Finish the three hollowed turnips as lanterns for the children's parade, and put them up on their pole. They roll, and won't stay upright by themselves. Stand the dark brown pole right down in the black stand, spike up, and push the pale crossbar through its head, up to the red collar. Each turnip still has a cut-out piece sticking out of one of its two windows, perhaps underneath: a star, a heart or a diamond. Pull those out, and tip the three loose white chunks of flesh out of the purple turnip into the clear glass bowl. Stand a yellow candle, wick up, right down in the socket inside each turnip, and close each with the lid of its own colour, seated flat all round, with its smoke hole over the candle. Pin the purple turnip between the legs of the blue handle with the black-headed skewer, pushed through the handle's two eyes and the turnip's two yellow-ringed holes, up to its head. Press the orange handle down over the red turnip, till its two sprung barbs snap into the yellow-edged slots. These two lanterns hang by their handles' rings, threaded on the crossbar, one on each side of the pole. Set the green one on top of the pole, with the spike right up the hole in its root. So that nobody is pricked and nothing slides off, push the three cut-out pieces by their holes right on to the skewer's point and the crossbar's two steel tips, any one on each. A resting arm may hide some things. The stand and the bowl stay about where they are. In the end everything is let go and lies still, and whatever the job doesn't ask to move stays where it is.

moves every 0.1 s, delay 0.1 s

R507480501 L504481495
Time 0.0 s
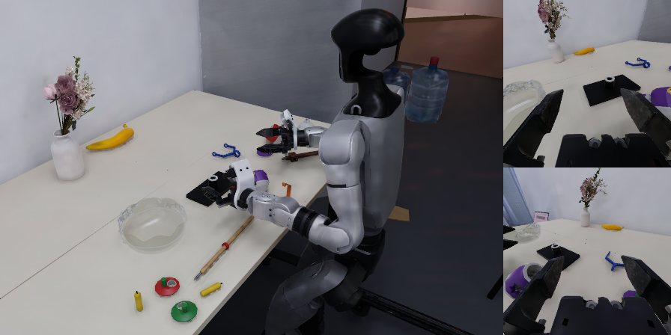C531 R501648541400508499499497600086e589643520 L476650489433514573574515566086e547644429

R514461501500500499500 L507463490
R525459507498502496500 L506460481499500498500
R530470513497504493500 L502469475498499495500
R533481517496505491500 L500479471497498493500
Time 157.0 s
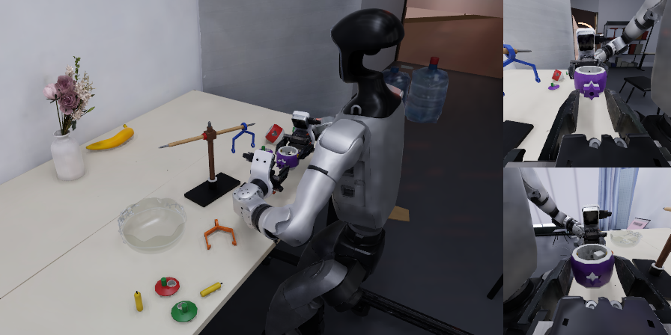C531 R522639503453500412412505547061e587625544 L520640498551495586586500449036e518630420

L501500500501500500473
L501500500501500500473
L500500500501500500484
L501500499500501500488
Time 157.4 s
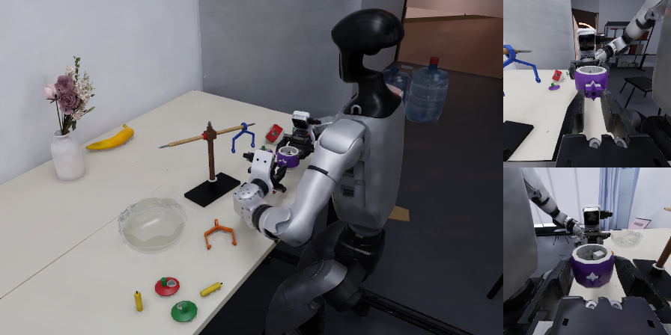C531 R523639503453500412412505547061e587625544 L520640498550495586586500450021e518630420

L501500499500501500489
L501500499500501500489
hold
hold
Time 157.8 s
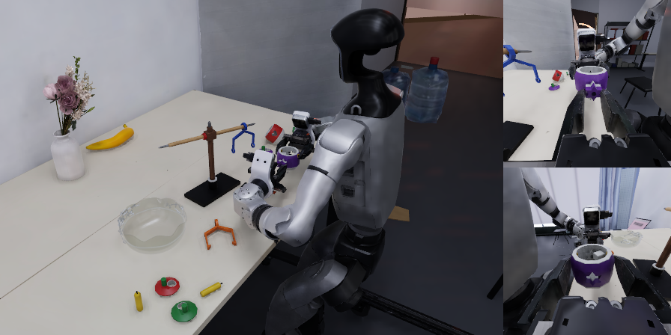C531 R523639503453500412412505547061e587625544 L520640498550495586586501449021e518630420

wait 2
R500500501 L500500498500497500490
R500500502 L500500497500493500490
R501500503 L499500497500501500490
R501501504 L498500498500513501490
R501501505 L497501497496508502490
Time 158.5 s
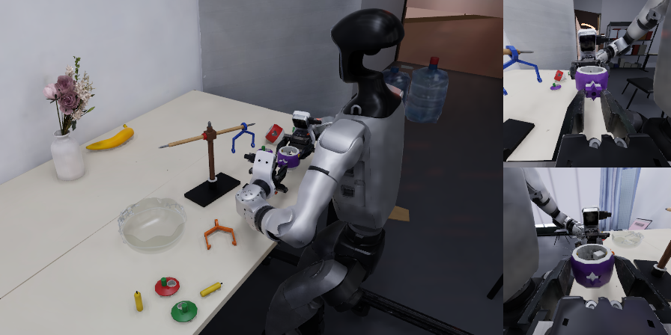C531 R523639503454499411411505546061e587625544 L520640498551495586586501449021e519630419

R502502506 L498502496492497503490
R503502505 L499503494500495498490
R502501505 L498502496511497493490
R501501505 L496502495509498495490
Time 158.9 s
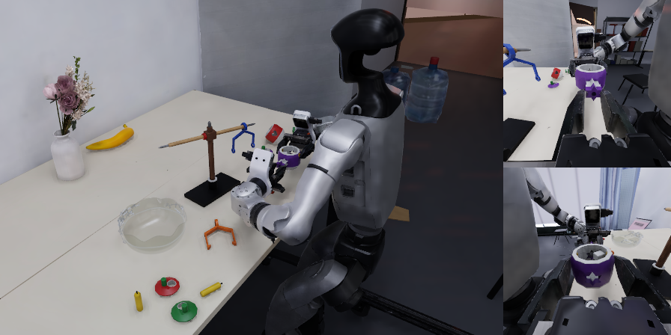C531 R524639504454500411411505546061e588625544 L519640497552496585585500448021e517628419

R501501505 L495501492502499500490
R502501505 L495501492496500503490
R504501503 L494499494496499503490
R504501502 L496499496497499501490
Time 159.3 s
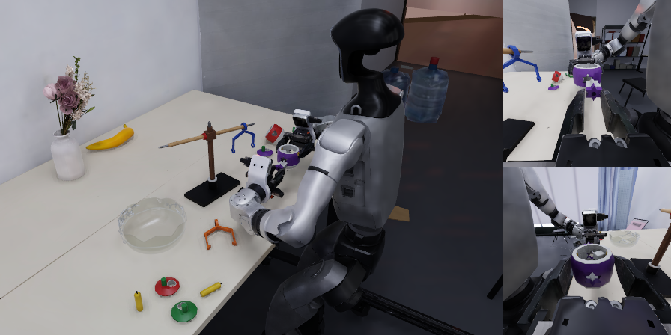C531 R523639505452500412412505548061e588625544 L518641494552493585585501448021e519630420

R503501502 L497498499
R502502501 L498499501
R502502501 L497499501
R502501500 L497499501
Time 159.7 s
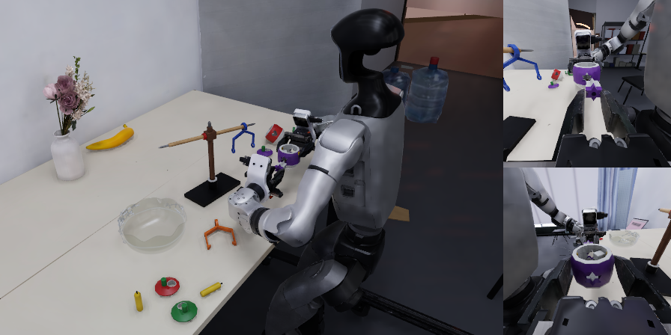C531 R523639506452500412412505548061e588625544 L518641494553495585585501447021e518629419

R503501499 L497499501
R503501499 L497499501
R503501499 L497499501
R502501499
R502501500
R502501499
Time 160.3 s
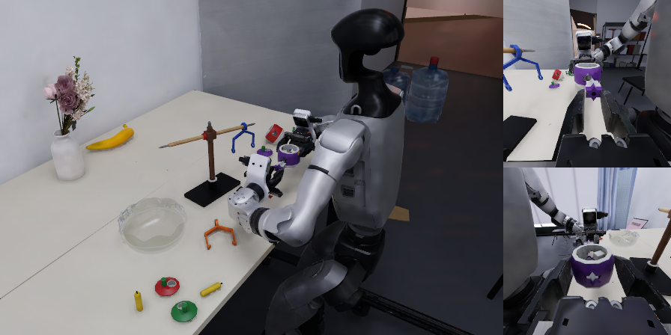C531 R523639506452500412412505548061e588625544 L517641494552495585585500448021e518629419

R503501499
R502501499
R502501499
R502501499
R502501499
R503501499
R502501500
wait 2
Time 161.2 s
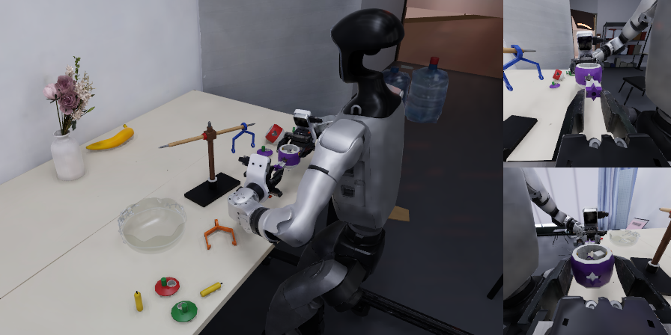C531 R524639506452500412412505548061e588625544 L517640494552495585586500448021e518629419

hold
hold
L499505498494503505490
L498509497489506510490
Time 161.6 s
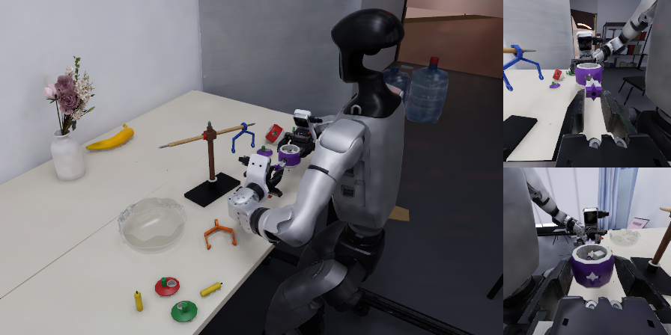C531 R524639506453500412412505547061e588625544 L517641494552496585585500448021e518628419

L498512496485508513490
L498513496484509513490
L496512496484509513490
L495511496484509514490
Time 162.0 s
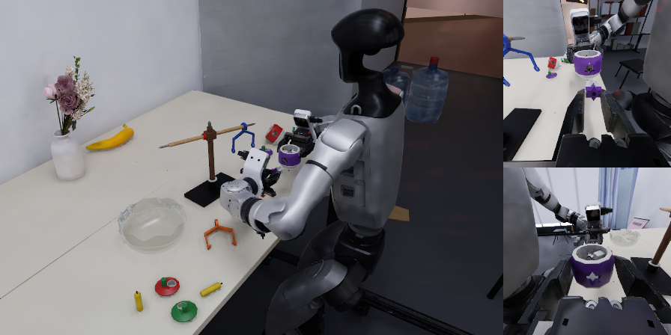C531 R524639506453500412412505547061e588625544 L515644493558518580580504441021e513623419

L494510495483508514490
L494510494483508514490
L493510494483508514490
L492510494484508514490
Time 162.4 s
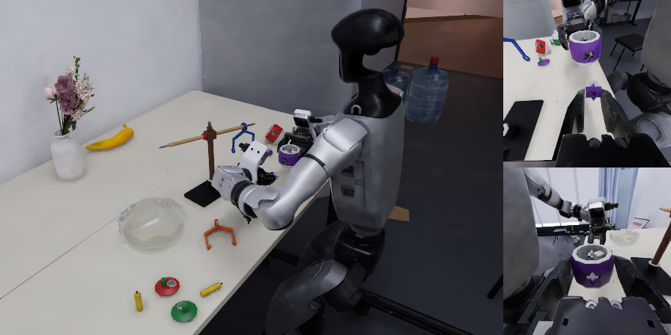C531 R524639506453500412412505547061e588625544 L513646491560542568573505432021e508618420

L491509494484507515490
L490509493484507515490
L489508493484507516490
L489508493484507516490
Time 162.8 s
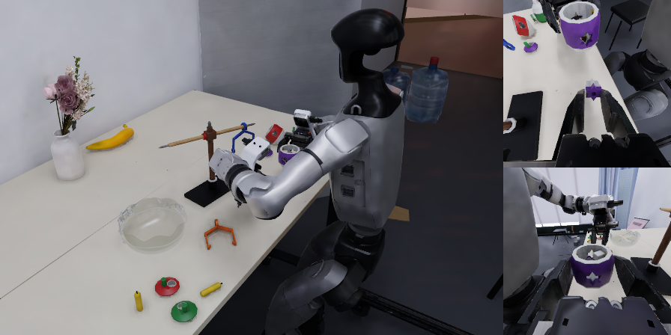C531 R524639506453500412412505547061e588625544 L510649490556564552565504424021e504613423

L488509492484507516490
L488509491484507516490
L488509491485507516490
L488509492485507517490
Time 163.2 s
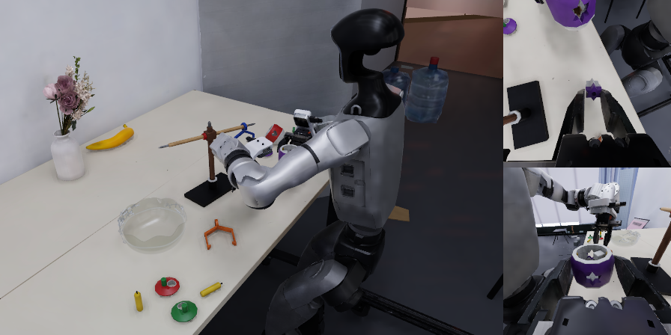C531 R524639506453500412412505547061e588625544 L507651487547582534557501418021e501610427

L488509491486507518490
L488510491486507518490
L489511489487506519490e494487510
L489512489488506520490e494487510
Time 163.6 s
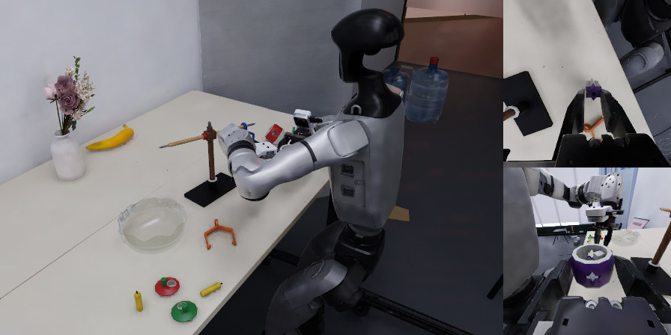C531 R524639506453500412412505547061e588625544 L504654484532594515549497413021e499608431

L491516486489506520490
L493519486491505519490
L494512492495504514490
L494510498498502509490
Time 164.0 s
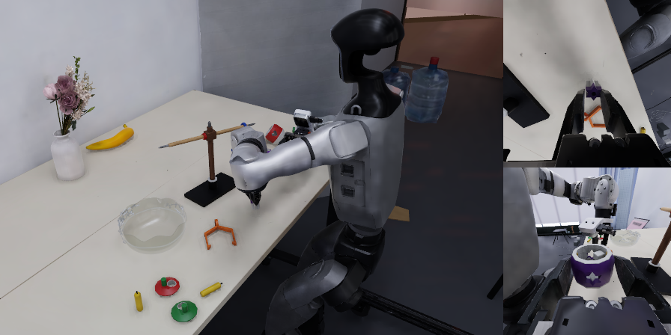C531 R524639506453500412412505547061e588625544 L502660478512599501544495410021e498605433

L495510501500501505490
L495511502500500504490
L495510501500500503490e499499504
L495509501e499498504
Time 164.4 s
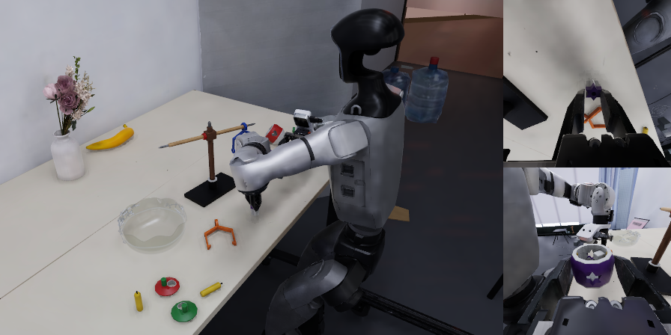C531 R524639506453500412412505547061e588625544 L502664478507600499542496409021e498606434

L496508500
L496508500
L496507501500500502490
L497504502
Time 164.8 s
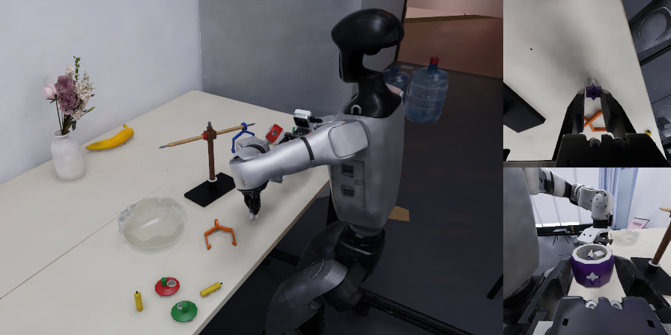C531 R524639506453500412412505547061e588625544 L502666477507600499543496410021e498606434

L496502502
L495501502
L495500502
L496500502
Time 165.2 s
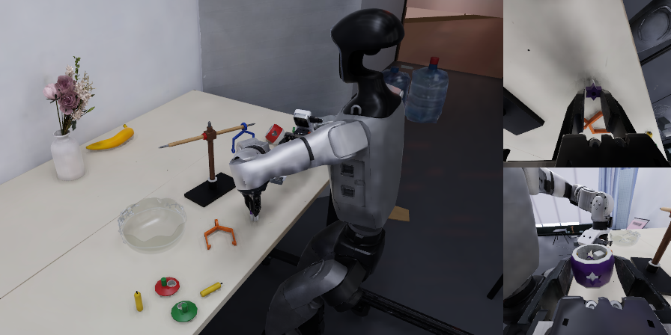C531 R524639506453500412412505547061e588625544 L502667477507600499542496409021e498607434

L496500502
L496500502
L496500502
L496500502
L496500502
L497500502
L497500502
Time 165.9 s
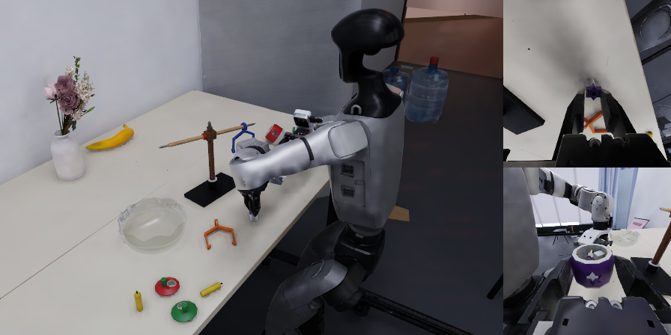C531 R524639506453500412412505547061e588625544 L501667477506600499542496409021e498607435

L497500501
L497500501
L497500501
L497500501
L498500501
L498500501
L497500501
L498500501
L498500501
L497500501
L498500501
L498500501
L497499501
L497501501
L497503501
L497505502
L497506502
L497504501
L497502501
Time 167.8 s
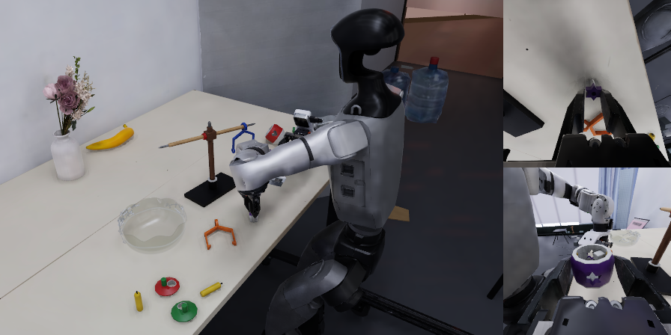C531 R524639506453500412412505547061e588625544 L501669478506600499542496409021e498607435

L500500500500500500490
hold
L500499500
hold
L499499500500500500518
L499500500500500501518
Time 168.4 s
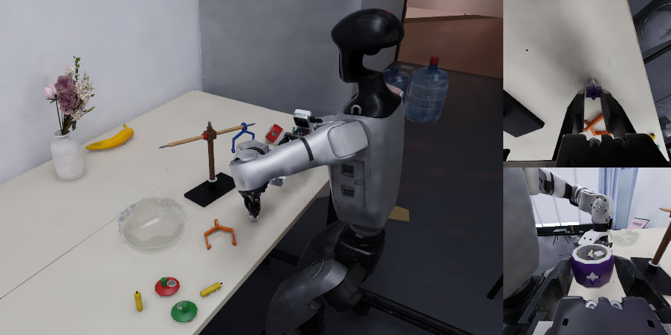C531 R524639506453500412412505547061e588625544 L502669478506600499542496409023e498607435

L499500500500500501513
L498500501
L498500501
L498499501
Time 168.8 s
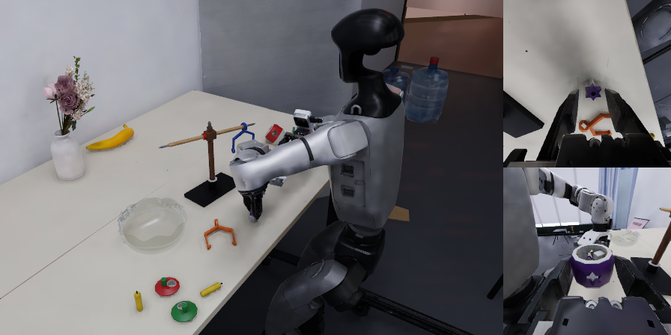C531 R524639506453500412412505547061e588625544 L502669478506600499542496409038e498607435

L498500501
L498484501
L498469501
L501466504504498497500
L504473506507497493500
L506483509511495489507
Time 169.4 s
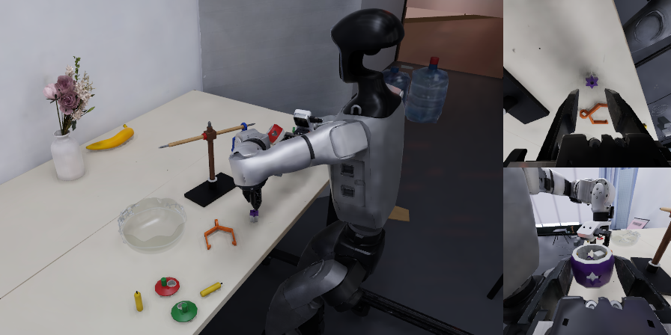C531 R524639506453500412412505547061e588625544 L501660478507600501543497410038e498603433

L509489512514495486507
L508492513516494485508
L507490514517493485505
L507490515517493485507
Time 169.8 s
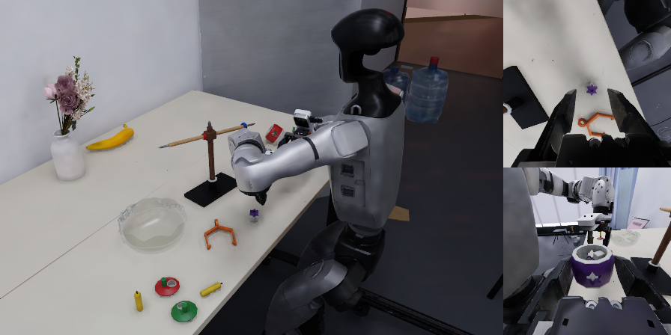C531 R524639506453500412412505547061e588625544 L505657480524596516550502413047e500603428

L507489515517493485505
L506489515517493485506
L506489514517493485505
L506489514517492485507
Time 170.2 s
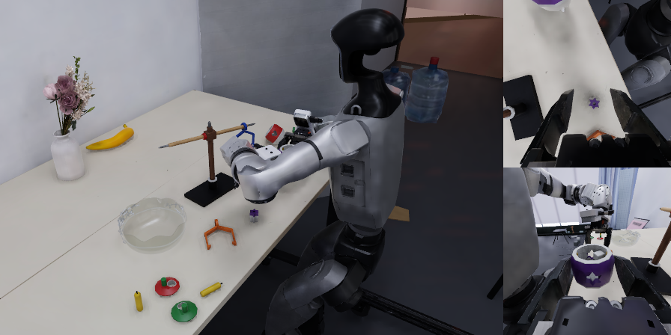C531 R524639506453500412412505547061e588625544 L509655484539585536558507419055e502605423

L506489514517492485505
L505488514517492485506
L505488514517493485505
L505488514517493485507
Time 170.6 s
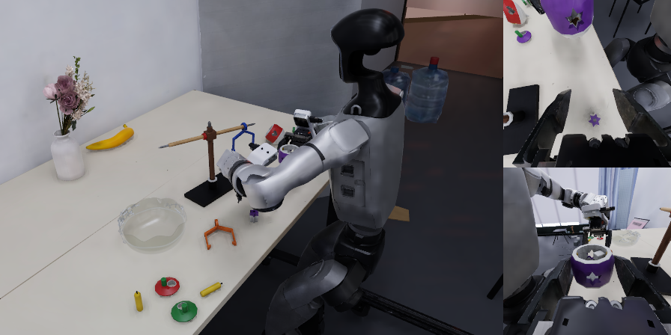C531 R524639506453500412412505547061e588625544 L512652488550568554567509426063e504608421

L505489513517492485505
L505489513517492485507
L505488513517492485505
L504488512517492485500
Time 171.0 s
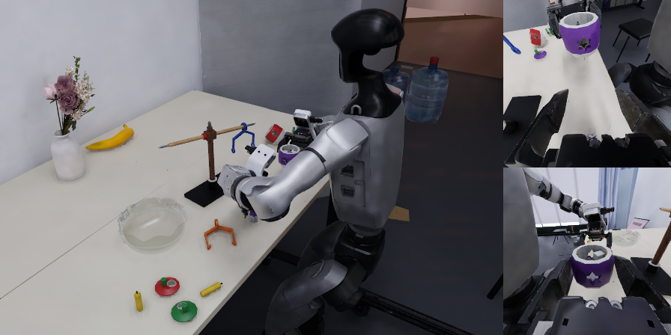C531 R524639506453500412412505547061e588625544 L515650492555546569575509434071e507613420

L504488511517492485500
L501491508512494491500
L500492507510495492500
L501493506510495492500
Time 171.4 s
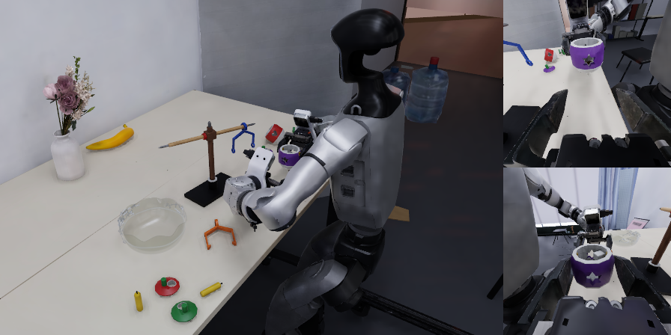C531 R524639506453500412412505547061e588625544 L517647495555525580581507442072e509619420

L502493506510495490500
L502493506510495491500
L502493506510495490500
L503494506510495490500
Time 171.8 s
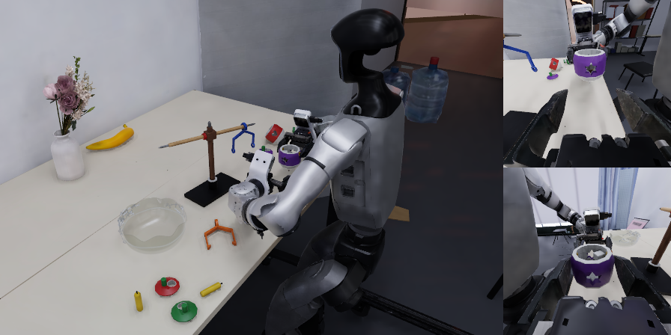C531 R524639506453500412412505547061e588625544 L518645497553509584584503447072e511623420

L501495504507496493500
L500497502504498497500
L499498500
hold
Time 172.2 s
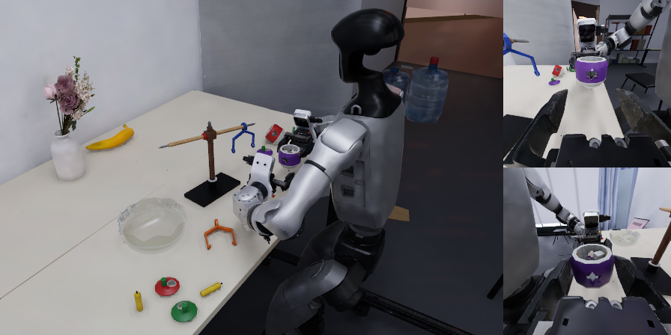C531 R524639506453500412412505547061e588625544 L519644498550500587587501450072e513626421

hold
hold
hold
L504498508
L508496515502499500500
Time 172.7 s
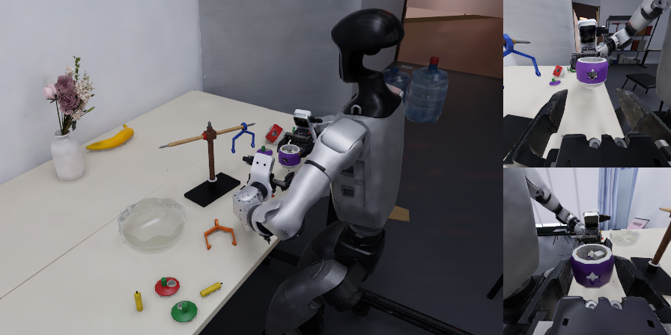C531 R524639506453500412412505547061e588625544 L519644499549499587587501451072e513626421

L512496519
L513498518
L509500512
L509501510
